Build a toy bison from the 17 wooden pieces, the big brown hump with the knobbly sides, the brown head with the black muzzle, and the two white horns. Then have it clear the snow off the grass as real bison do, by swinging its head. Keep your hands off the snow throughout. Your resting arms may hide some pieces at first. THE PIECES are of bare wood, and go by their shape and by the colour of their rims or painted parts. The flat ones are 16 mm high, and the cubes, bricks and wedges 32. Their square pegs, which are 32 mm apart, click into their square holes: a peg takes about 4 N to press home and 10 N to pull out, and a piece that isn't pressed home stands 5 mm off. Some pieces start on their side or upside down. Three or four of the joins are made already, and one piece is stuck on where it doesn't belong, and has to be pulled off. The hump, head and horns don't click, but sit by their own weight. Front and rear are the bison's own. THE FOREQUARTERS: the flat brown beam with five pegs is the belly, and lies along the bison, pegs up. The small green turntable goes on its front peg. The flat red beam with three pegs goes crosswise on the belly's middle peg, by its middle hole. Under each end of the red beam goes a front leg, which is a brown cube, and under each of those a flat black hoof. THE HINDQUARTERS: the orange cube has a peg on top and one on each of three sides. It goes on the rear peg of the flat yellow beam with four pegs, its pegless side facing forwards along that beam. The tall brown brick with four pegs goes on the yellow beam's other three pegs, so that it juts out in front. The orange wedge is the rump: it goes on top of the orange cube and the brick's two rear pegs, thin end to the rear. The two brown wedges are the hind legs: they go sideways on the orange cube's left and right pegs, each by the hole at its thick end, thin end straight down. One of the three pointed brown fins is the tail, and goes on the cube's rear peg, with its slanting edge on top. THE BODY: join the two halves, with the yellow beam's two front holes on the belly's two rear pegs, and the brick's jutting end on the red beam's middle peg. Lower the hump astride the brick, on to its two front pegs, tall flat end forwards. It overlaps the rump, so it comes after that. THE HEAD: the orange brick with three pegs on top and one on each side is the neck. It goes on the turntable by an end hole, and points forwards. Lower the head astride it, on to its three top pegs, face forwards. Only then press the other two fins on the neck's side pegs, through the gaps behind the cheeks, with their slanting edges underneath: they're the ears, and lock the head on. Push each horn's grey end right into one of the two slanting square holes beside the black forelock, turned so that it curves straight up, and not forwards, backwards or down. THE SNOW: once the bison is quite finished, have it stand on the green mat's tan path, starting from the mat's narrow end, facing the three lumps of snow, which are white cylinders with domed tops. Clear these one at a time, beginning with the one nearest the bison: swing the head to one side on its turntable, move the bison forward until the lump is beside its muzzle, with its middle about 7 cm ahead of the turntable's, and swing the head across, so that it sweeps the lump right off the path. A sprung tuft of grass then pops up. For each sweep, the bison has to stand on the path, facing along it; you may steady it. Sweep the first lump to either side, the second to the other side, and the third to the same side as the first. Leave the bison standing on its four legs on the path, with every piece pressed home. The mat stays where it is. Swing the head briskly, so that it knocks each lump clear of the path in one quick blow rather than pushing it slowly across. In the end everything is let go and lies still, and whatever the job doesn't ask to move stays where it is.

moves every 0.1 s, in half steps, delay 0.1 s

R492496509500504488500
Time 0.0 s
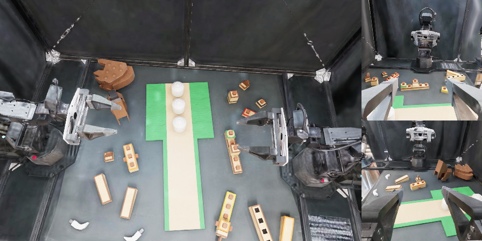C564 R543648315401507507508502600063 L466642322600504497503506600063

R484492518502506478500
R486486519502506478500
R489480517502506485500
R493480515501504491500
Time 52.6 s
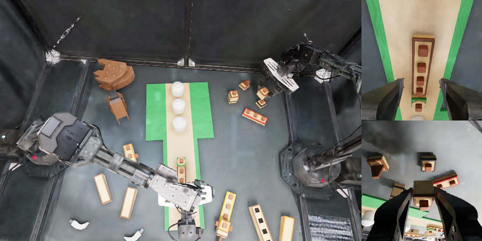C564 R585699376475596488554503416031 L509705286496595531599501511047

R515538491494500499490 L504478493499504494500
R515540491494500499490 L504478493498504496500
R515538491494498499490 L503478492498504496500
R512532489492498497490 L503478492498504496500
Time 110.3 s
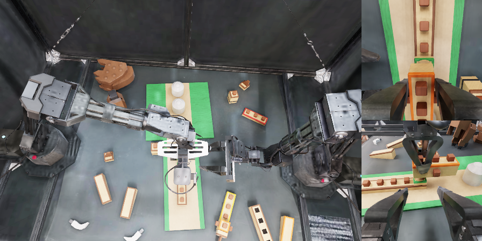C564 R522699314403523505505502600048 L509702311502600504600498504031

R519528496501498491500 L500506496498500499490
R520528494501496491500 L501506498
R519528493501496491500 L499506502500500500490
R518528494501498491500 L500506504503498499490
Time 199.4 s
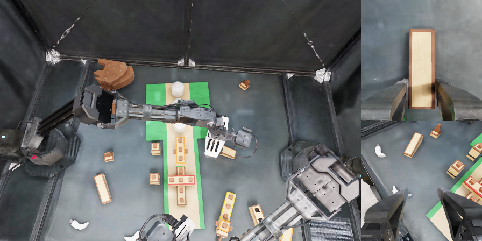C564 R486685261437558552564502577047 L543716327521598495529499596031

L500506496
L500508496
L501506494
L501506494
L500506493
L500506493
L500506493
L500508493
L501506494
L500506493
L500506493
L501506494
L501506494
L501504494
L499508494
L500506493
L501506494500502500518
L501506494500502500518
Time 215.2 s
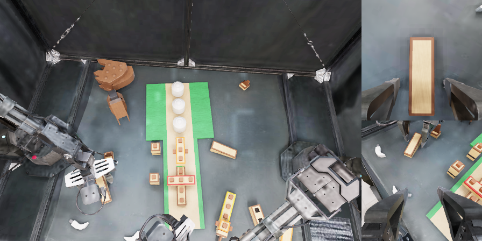C564 R486685261437558552564502577047 L441715289511597480591499542059

L483522501505502510500
L483522501505502510500
L483522501504502509500
L484520499504502509500
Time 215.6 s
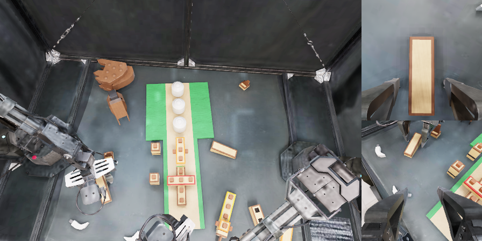C564 R486685261437558552564502577047 L441715289511597480591499542059

L484520499504502509500
L481522500503502511500
L483520501504502509500
L483520501504502509500
L483522501505502510500
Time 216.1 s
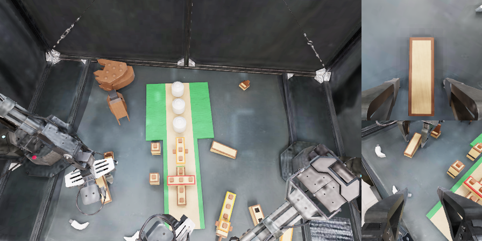C564 R486685261437558552564502577047 L441715289511597480591499542059

L483520501504502509460
L483520501504502509460
L483520501504502509460
L483520501504502509471
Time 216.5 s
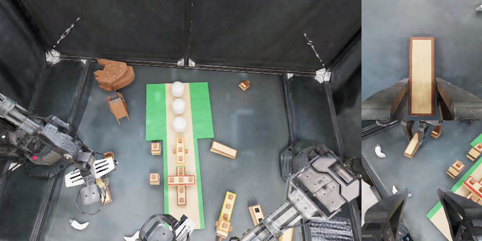C564 R486685261437558552564502577047 L441715289511597480591499542031

L481520500504502509471
L481520500504502509471
L484488499504502509490
L484456499504500509490
L515424502502488508490
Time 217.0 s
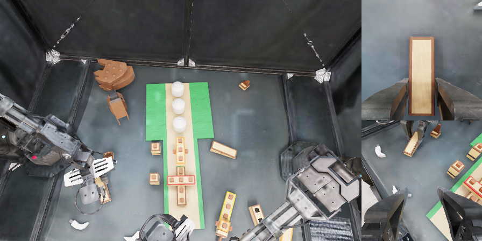C564 R486685261437558552564502577047 L440713290509598481591500542031

L545408504501476506490
L563426509502474504490
L571450511502478504490
L554476508502486504490
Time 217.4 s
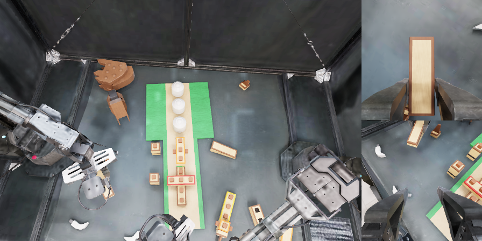C564 R486685261437558552564502577047 L447698291512598482585499553031

L557488507501486506490
L566490508502486508490
L576490510502486508490
L578492511501484506490
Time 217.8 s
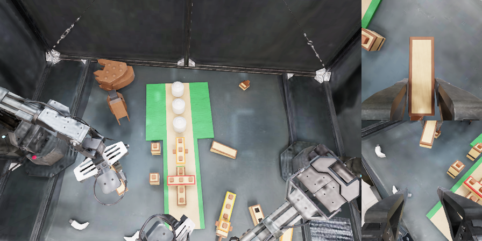C564 R486685261437558552564502577047 L458692293514598483580499560031

L581496510501486506490
L582498511501486506490
L584502510501486506490
L584504510500486504490
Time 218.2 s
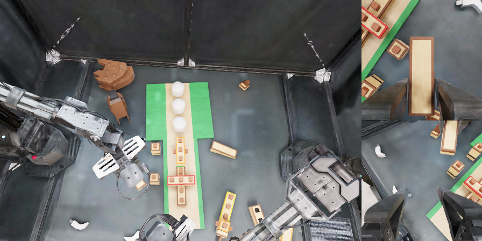C564 R486685261437558552564502577047 L470689295516598484575499566031

L584506510500488504490
L585508511500486507490
L585512511500486507490
L585514511500488504490
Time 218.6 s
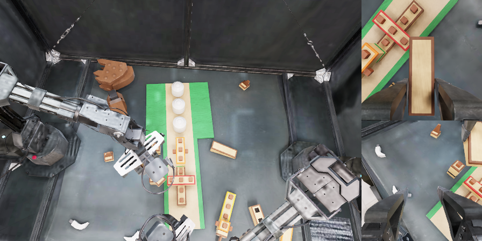C564 R486685261437558552564502577047 L484687298517597485570499572031

L585516511500488504490
L585516511500486504490
L585518511500486504490
L585520511500486504490
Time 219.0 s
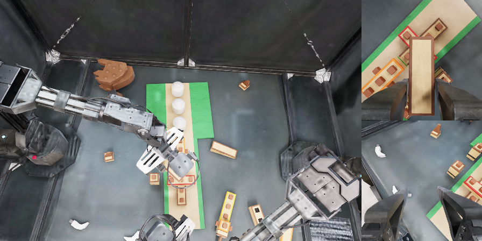C564 R486685261437558552564502577047 L499686301518597487564499577031

L585524511500486504490
L585526511501486503490
L585528511501486503490
L584530510501486503490
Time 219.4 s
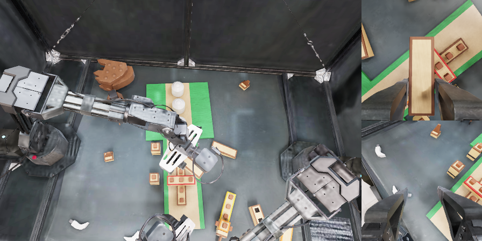C564 R486685261437558552564502577047 L515687304519597488556499583031

L582534511500486504490
L582534511498486503490
L580540512499484502490
L578544511499482502490
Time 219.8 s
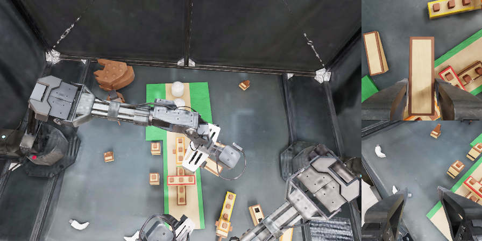C564 R486685261437558552564502577047 L529690306520597490549499587031

L575552509502480501490
L568560507502480501490
L543546503499488502490
L528550501499488502490
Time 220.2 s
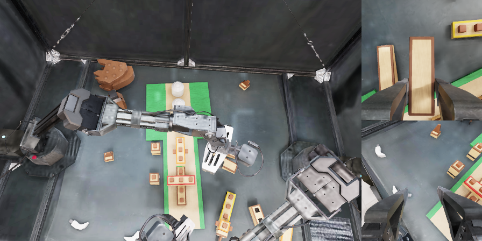C564 R486685261437558552564502577047 L541697309522597493538498592031

L522552499500486500490
L520558498500486500490
L514544497500492500490
L507538493
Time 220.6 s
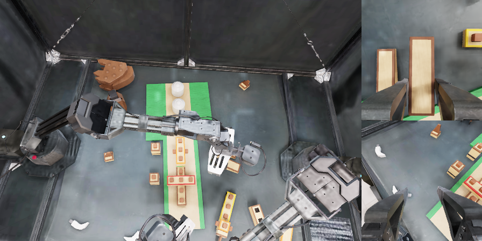C564 R486685261437558552564502577047 L544703310522597494532498595031

L504536493
L500542493
L497544493
L496542495
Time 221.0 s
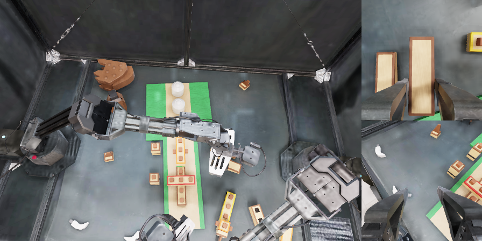C564 R486685261437558552564502577047 L545706310524597495530498595031

L497540493
L495540492
L495540492
L495532492
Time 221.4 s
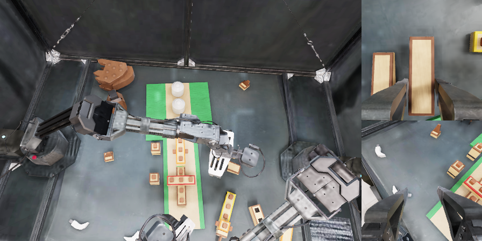C564 R486685261437558552564502577047 L545709310524597495530498595031

L495528492
L495524492
L495524492
L496524495
L495524492
L495524492
L495524492
L497522493
L495524492
L497522493
L496522495
L497522493
L499516494
L499510497
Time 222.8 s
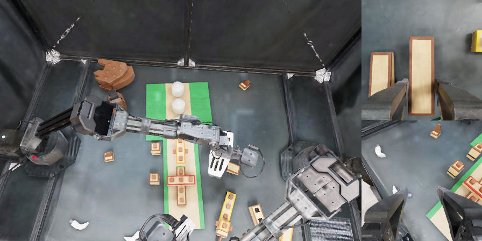C564 R486685261437558552564502577047 L545710310524597495530498595031

L500508496
L502508497
L502512497
L502514497
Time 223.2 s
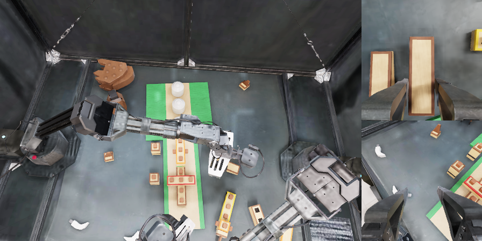C564 R486685261437558552564502577047 L545710310523597495530498595031

L502514497
L502514497
L502514497
L502514497
L502514497
L502514497
L502514497
L502514497
L502514497
L502514497
L502514497
L502520497
L500526496
L500532496
L497536493
L494540494
L494540494
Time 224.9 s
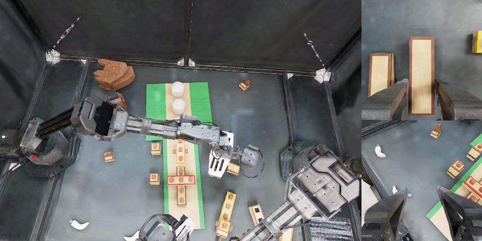C564 R486685261437558552564502577047 L546711310524597495530498595031

L494536494
L496530495
L494526494
L494524494
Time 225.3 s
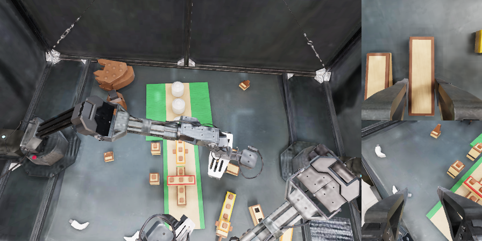C564 R486685261437558552564502577047 L546713310524597495530498595031

L496522495
L497520493
L497520493
L497520493
L495522492
L495522492
L498514496
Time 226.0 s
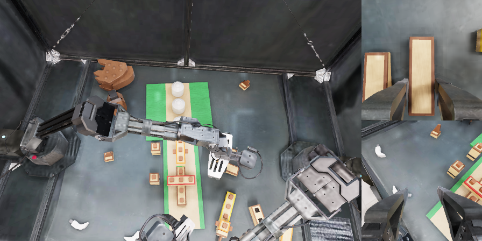C564 R486685261437558552564502577047 L545714310523597495530498595031

L498514496
L499512494
L497514493
L497514493
L499512494
L497514493
L497514493
L499512494
L497514493
L499510494
L497512493
L499510494
L499510494
L497514493
L497518493
L497522493
L497522493
L497520493
L497516493
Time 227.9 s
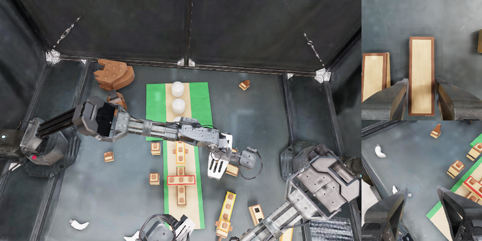C564 R486685261437558552564502577047 L545715310523597495530498595031

L497516493
L498514496
L497514493
L497514493
L496514495
L496514495
L498514496
L497514498
L496514495
L496514495
L498514496
L497514498
L498514496
R525492509495502497500 L498514496501500503518
R550480517492504495500 L496514495500500504518
R568466524487506494500 L489488498500500504515
R575462523486506496500 L486452500
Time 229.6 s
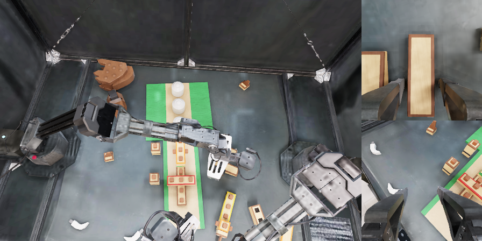C564 R489685263439560552565501576047 L545717310522597495530498595046

R579466521487506494500 L485426502
R579470517488506493500 L483406501
R573474515490506494500 L469404504
R567480514490504494500 L456410506
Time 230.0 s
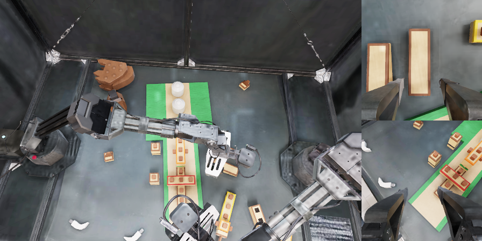C564 R501679267443566549568504573047 L542710310520598495530499595047

R556482512492504495500 L456418506
R556486512492504495505 L449426506
R558486513492504495505 L440432505
R555486511492502495500 L440438505
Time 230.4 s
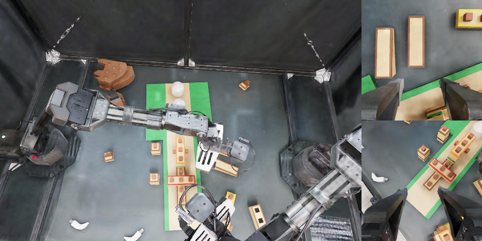C564 R513674270447571547571506570050 L533697311520598495530499595047

R564486511490504494500 L462458504
R574486513489506491500 L485476502
R582486516489506491500 L496488502
R582486516489506491500 L499490502
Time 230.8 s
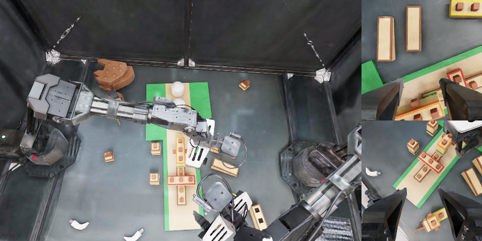C564 R523671273451576544573508567052 L527691311521598495530499595047

R583488514487506490500 L499490502
R584492517487506490500 L499490502
R586494514487506490505 L499490502
R584496512489506488505 L500488500
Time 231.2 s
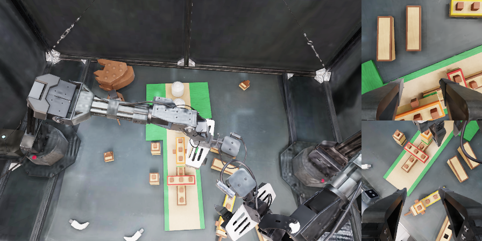C564 R537667276456581539577511563053 L527691311521598495530499595047

R584498512487506487505 L500488500
R584500512487506487500 L499492502
R585502511485508486500 L499494502
R585506508486508484500 L500492500
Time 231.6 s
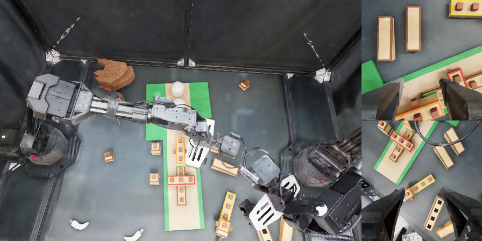C564 R550664279462586533579512560058 L527691311521598495530499595047

R586508506485508483500 L499492502
R587512505485508483500 L500492500
R586516502483508482500 L502494501
R586520502481510481500 L500492500
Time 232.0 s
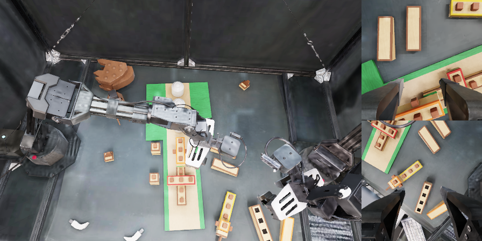C564 R564663280469592525583513553058 L527691312521598495530499595047

R585528496478512479500 L499492502
R582536493474512477500 L502492501
R568550481474512474500 L502494501
R554562475470514472500 L500492500
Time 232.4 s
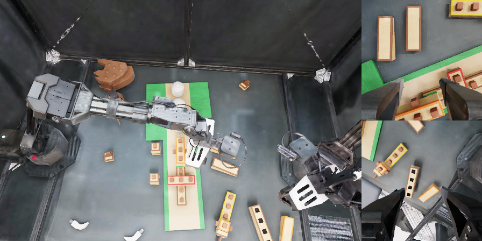C564 R579665281479597512588513545058 L527691312521598495530499595047

R525574468470518472500 L502492501
R503580464472518473500 L500492500
R482580461477514476500 L502492501
R471580460479512477500 L500492500
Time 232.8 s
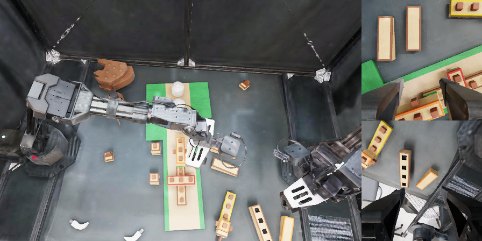C564 R584675274494599491594509533058 L527691312521598495530499595047

R464576463482510479500 L500492500
R459572467485510483500 L502492501
R473552479491506487500 L502492501
R477548481493504489500 L499492502
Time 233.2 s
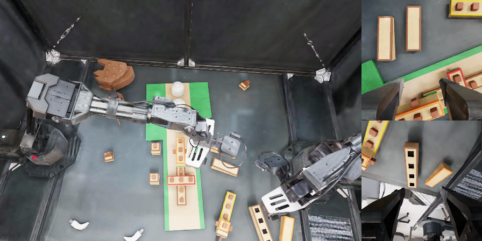C564 R577686268501598480596505527058 L527691312521598495530499595047

R476546482494504487500 L500492500
R473546483493506489500 L502494501
R480534487495504490500 L500492500
R489532488497502493500 L502492501
